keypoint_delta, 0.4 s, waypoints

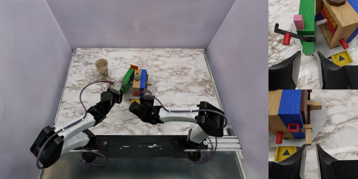R 86 836 416, 10 32 94, 100 -3 -10, 21. L -82 812 449, 40 26 88, 91 1 -42, 32. Camera 951, 1 87 50, 100 -1 0

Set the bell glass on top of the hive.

R497504516493503499493506500 L499499506500497500509498497
